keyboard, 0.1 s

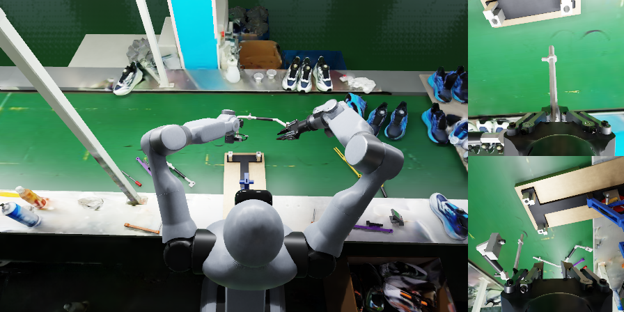R 197 975 733, -65 73 18, -27 0 -96, 29. L 4 1080 908, 13 74 66, -99 4 16, 12. Camera 1330, -1 84 54, 100 1 0

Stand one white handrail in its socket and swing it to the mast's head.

L> d13 s5 e2 j1 x12
